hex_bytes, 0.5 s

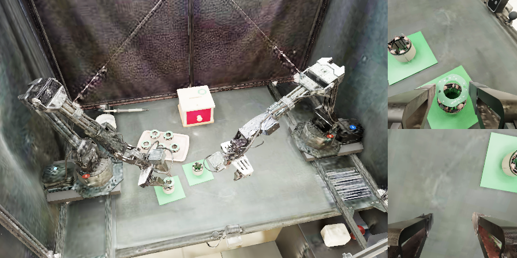R 141 944 610, -16 98 -8, -48 -1 88, 52. L -96 964 591, 72 69 -13, -18 0 -98, 42. Camera 1040, 0 75 66, 100 0 0

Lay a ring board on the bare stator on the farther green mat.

8008008008008008000008088067FA8167ED80671F
